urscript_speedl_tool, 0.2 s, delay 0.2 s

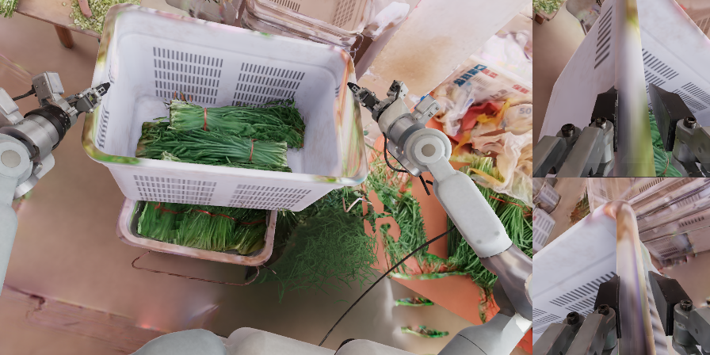R 412 712 575, -29 47 84, 83 56 -3, 25. L -206 701 462, 31 44 84, 78 -63 4, 25. Camera 1411, 21 91 36, 97 -23 0

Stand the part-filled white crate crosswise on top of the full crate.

speedl(in_tool([-0.020, 0.010, 0.007, -0.02, -0.03, 0.00]), a=5) # right
rq_move(255) # right
speedl(in_tool([-0.009, -0.021, -0.001, 0.03, -0.02, 0.00]), a=5) # left
rq_move(255) # left
